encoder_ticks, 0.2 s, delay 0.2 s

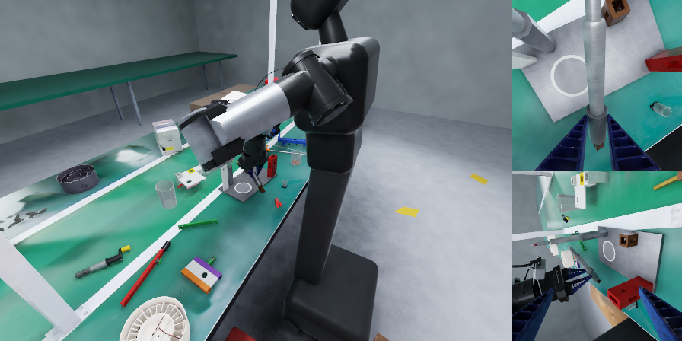R joints -10 -60 15 -107 -115 61 -75, 298 -126 185, 14 86 -49, -10 -48 -87, 103. L joints -50 63 -71 -140 46 71 30, 224 101 101, 17 -27 -95, -53 -84 14, 26. Camera -163 769 644, 41 -72 -56, -87 -50 0
1935,1368,2220,828,742,2744,1195,103,1478,2761,1242,455,2571,2858,2385,26

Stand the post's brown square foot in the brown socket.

1953,1446,2227,912,690,2778,1093,103,1533,2756,1238,436,2356,2769,2386,0
